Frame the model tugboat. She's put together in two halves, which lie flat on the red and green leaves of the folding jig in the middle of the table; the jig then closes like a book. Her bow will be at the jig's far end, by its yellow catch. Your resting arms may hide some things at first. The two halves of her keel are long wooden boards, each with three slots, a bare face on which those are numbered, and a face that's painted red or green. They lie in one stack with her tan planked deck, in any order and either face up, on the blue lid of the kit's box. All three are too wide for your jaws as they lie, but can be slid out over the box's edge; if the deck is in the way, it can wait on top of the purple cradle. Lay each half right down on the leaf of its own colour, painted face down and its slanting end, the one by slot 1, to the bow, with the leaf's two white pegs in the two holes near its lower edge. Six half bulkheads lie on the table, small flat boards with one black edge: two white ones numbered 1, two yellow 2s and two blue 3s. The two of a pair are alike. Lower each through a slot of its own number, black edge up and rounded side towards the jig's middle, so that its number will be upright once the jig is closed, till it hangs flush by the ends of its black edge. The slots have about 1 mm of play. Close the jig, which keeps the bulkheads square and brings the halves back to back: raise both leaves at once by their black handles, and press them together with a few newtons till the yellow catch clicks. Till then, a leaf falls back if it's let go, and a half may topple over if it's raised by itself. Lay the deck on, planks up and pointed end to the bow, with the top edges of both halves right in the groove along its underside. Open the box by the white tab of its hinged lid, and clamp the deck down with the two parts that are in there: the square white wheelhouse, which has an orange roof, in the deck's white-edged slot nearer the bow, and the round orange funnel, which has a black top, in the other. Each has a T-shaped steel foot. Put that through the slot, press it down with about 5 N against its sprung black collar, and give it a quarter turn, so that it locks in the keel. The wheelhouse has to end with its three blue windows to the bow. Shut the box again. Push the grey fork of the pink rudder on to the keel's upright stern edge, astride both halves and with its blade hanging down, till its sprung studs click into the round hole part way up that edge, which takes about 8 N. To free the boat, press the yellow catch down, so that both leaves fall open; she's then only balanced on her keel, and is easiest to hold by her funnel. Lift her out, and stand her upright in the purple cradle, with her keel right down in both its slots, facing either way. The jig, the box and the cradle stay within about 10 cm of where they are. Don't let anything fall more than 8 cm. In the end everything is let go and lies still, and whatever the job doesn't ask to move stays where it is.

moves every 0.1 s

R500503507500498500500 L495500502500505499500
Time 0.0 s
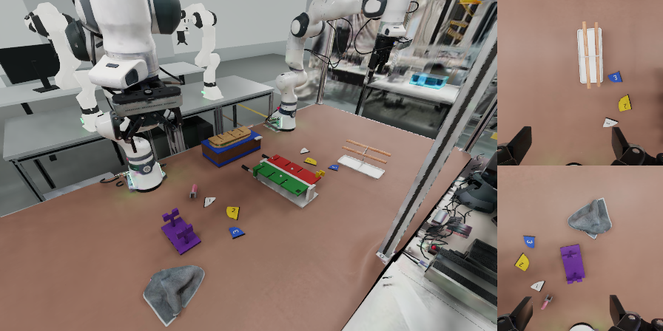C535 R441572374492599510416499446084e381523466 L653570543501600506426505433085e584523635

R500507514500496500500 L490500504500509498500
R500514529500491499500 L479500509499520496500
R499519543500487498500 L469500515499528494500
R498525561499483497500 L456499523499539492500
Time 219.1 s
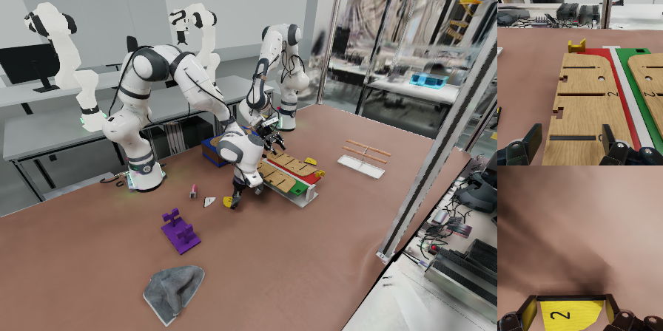C535 R481689446471596502494500400076e420539472 L544660514559553439428501430067e546532619

R509451509494503495490 L519427518
R515443514491505493490 L531415530
R521432521486507490490 L541410542
R524425524483508488490 L546408549502502503500
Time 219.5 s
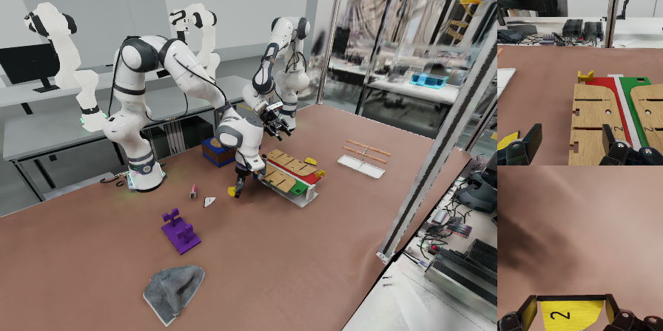C535 R488673450480598497489494401076e411532475 L551638517561552440429502430067e561524632

R527421525482509486490 L546409552502502503500
R528420525481510485490 L546410552501503503500
R530422523481510483490 L543417547501503503500e589513596
R532425523482511482490 L540423543500503503500e575522590
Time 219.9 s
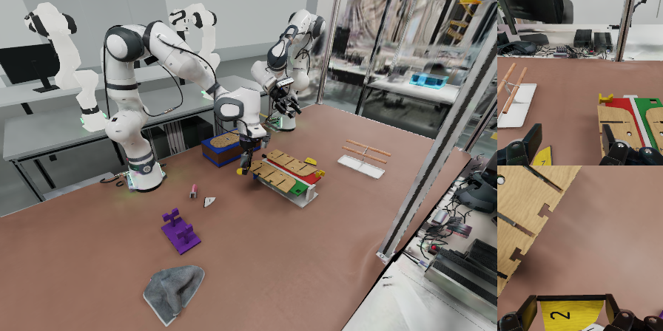C535 R498649458497598481478481404076e397525481 L563612529560554441429502430067e587522654

R536430524482511480490 L535434536499502502500
R539433525482512478490 L530442530
R546441528481513475490 L522457523
R554447531480513472490 L516469518
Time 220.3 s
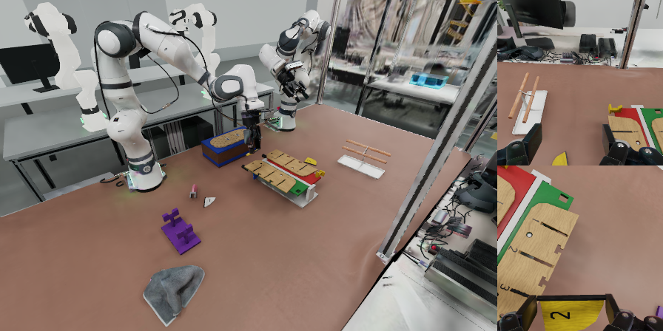C535 R508630467516592464463472412076e388523483 L571596537558556441428501430067e600528670

R562463534481513468490 L511481512
R567477536482513465490 L507488508
R571500537484511464490 L505492505
R575519539486510463490 L505492504
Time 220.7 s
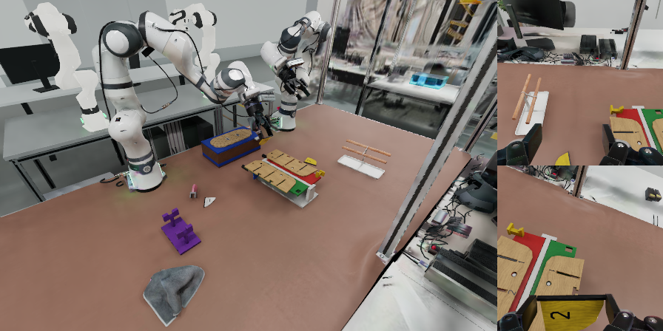C535 R522622478541573446443474422076e391524487 L572595538558556441428501431067e603530673

R577537539487509464490 L505492503
R577546538488508464490 L505491503
R574547536490506466490 L504492503
R570545534491504468490 L503494503
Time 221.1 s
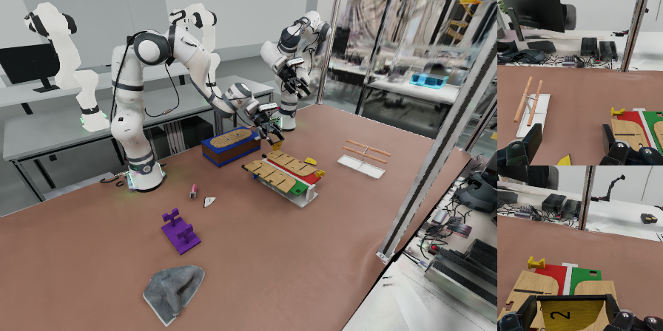C535 R537634487557550435431487429076e409532494 L573593539559554440428501430067e602530674

R560539528493502474490 L502497502
R552533523494501478490
R541529516495500483490
R533526511496500487490
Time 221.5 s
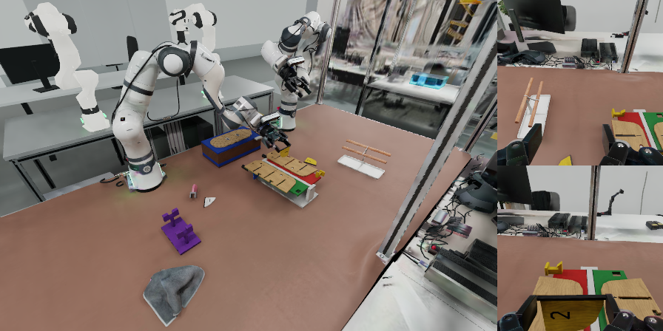C535 R546646493563538432428495431076e422543501 L573592540558554440428500431067e603531676

R526522507497500491490 L499501498
R522518506497499493490 L499500497
R521510505497499493490 L498500497
R519504506497498493490 L498500497
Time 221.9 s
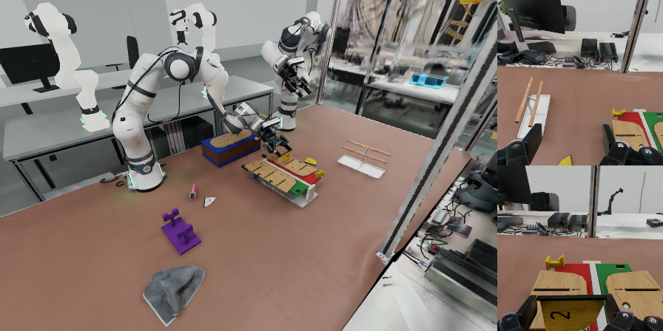C535 R548652493563536431427496431076e426547502 L573593540558554440428500431067e603531676

R518500506498498493490 L498500497
R518499506498498494490 L498500497
R517499506498498494490 L499500497
R517499506498498494490 L499500497
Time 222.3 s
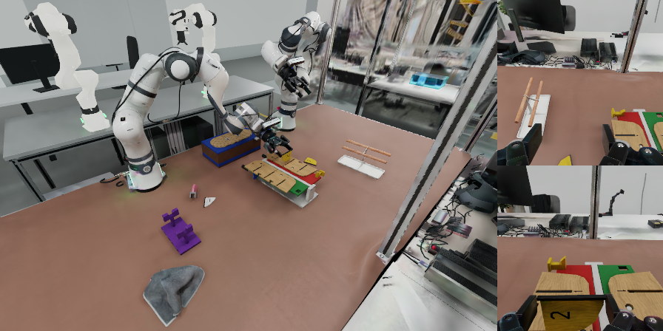C535 R549652494564535432428498431076e427548503 L573593540558554439428500431067e603531676

R514501505498499495490 L499500498
R510502504498500497490 L499500498
R506502502 L500500498
R503501501 L500500498
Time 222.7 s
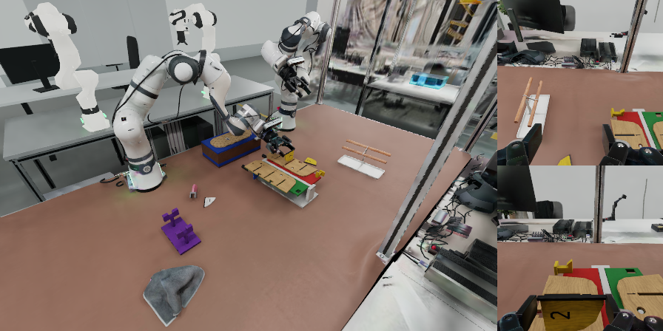C535 R552653495566531432428499430076e429550505 L573593540558554439428500431067e603531676

L500500498
R499498498 L500500498
R498497498 L500500498
R498498499 L499500498
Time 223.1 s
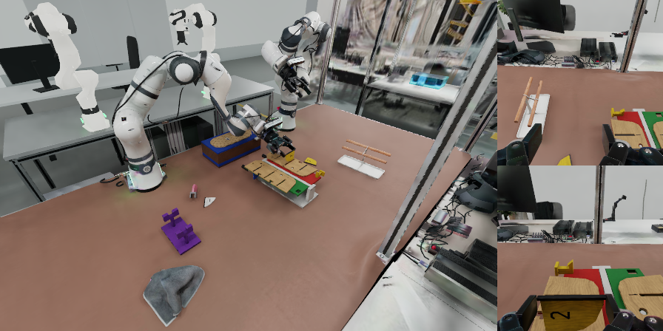C535 R553653495566531431428499431076e429551505 L573593540558555439428500431067e603531676

R497498499 L499499498
R497498499 L499499498
R497498499 L499499498
R497498499 L499498499
R497498499 L500499499
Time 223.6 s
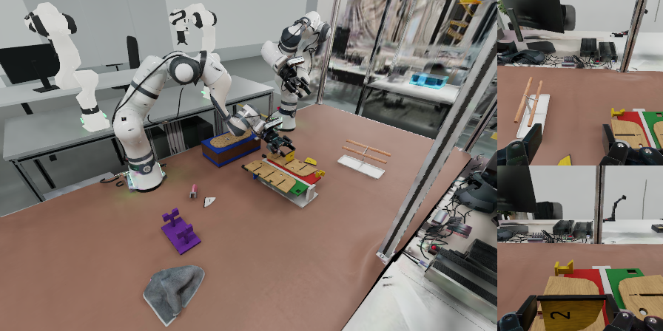C535 R553652495566531431428499431076e429551505 L573593539558554440428500431067e603530676

R497498499
R497499499
R497500499
R497501499
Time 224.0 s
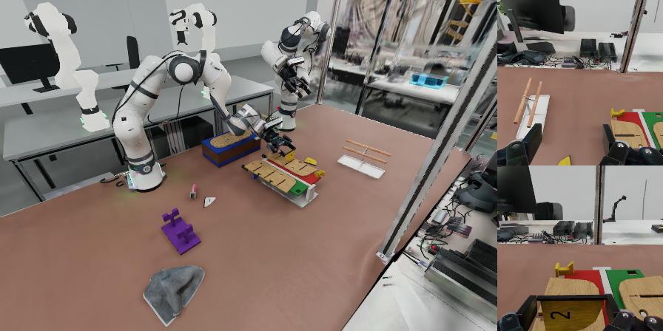C535 R553652495566531431428499431076e429551505 L573593539558554439428500431067e603530676

R497501499
R497501499
hold
hold
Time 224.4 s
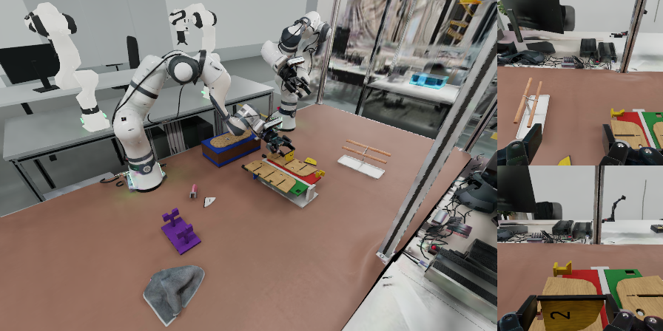C535 R552652494566531431428499431076e429550505 L573593539558554439428500431067e603530676

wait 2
R501501501
R500504502
R500506502
R499508502501500501490
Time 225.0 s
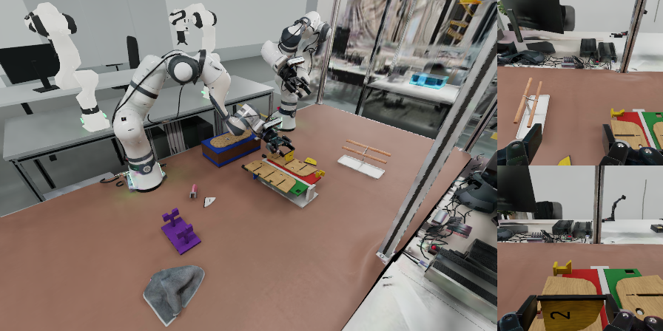C535 R552652495566531431428499430076e429550505 L573593539558554439428500431067e603530676

R499510502
R500509501
R501507501
R502506500
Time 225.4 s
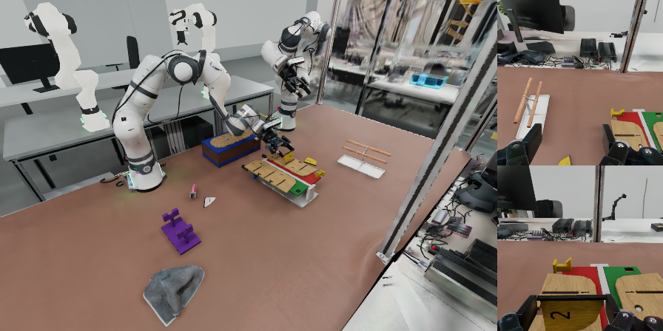C535 R551653495566532432428498430076e429550505 L573593539558554439428500431067e603530676

R502506501
R502506501
R502506501
R502505500
R502505500
R502505500
R502504501
R503502501
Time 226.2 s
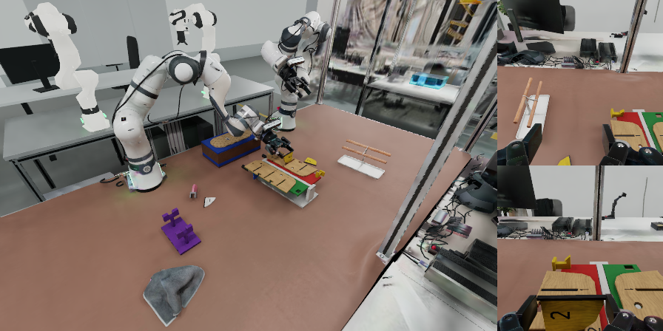C535 R551655495565532432428498430076e429551505 L573593539558554439428500431067e603530676

R503500501
R504499501
R503499501
R502499500
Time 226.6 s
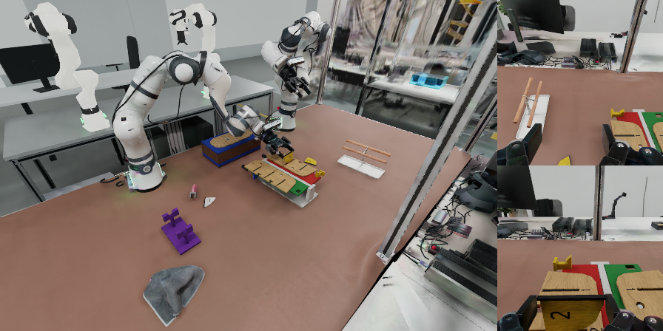C535 R552654495566532432428499430076e429551505 L573593539558554439428500431067e603530676

hold
hold
R500502499
R500503499
R500504499
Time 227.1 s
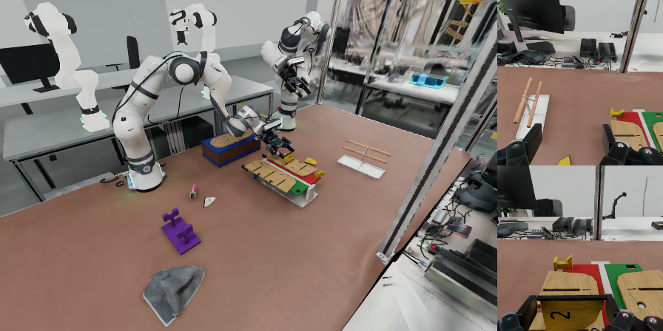C535 R552655495566532432428499430076e430551505 L573593539558554439428500431067e603530676

R500505499
R500503500
hold
hold
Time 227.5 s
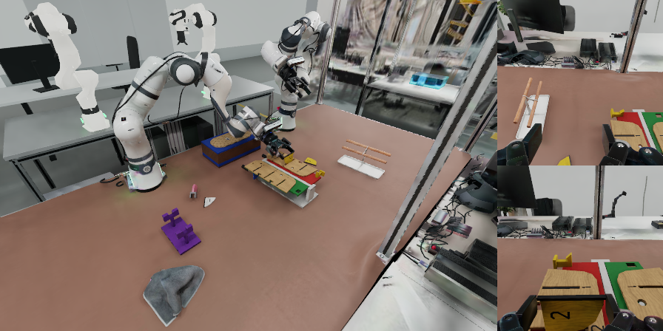C535 R552656495565532432428499431076e430552505 L573593539558554439428500431067e603530676

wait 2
R501503501
R503507503
R505510505
R507513507
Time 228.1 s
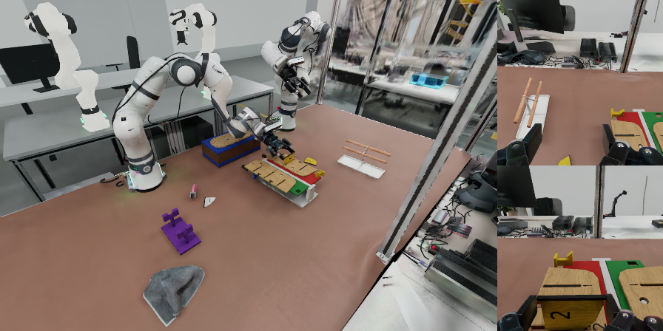C535 R553658495565533432428499431076e431553505 L573593539558554439428500431067e603530676

R507514508
R507514508
R506513506
R504511505
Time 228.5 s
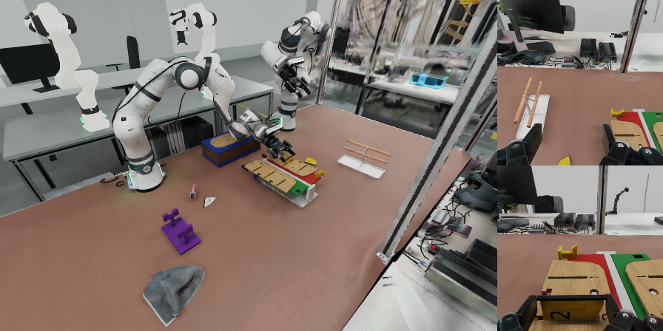C535 R554662497566533432428499430076e433557506 L573593539558554439428500431067e603530676

R503510504
R503508503
R502504503
R502501502
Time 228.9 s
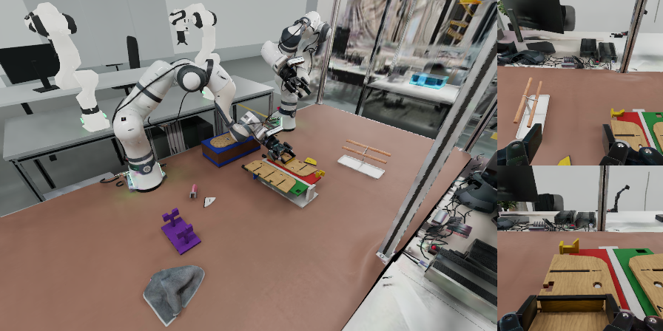C535 R555665498565534432428499430076e435559507 L573593539558554439428500431067e603530676

R501499501499500500514
R501497501499500499508
R500497501499500500508
R500498501
